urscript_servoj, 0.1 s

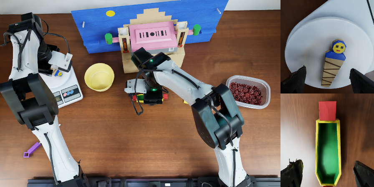R joints 35 126 97 -60 -3 -55, 336 5 33, -3 5 -100, 100 3 -3, 62. L joints 16 136 122 -74 -4 117, 447 397 71, 0 7 -100, -99 16 1, 63. Camera 29 38 895, 35 1 -94, -1 -100 -1
servoj([0.6157, 2.2032, 1.6860, -1.0542, -0.0541, -0.9645]) # right
rq_move(89) # right
servoj([0.2794, 2.3716, 2.1246, -1.2925, -0.0670, 2.0483]) # left
rq_move(84) # left

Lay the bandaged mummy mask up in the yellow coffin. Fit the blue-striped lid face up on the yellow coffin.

servoj([0.6144, 2.1557, 1.8015, -1.1797, -0.0533, -0.9044]) # right
rq_move(51) # right
rq_move(83) # left
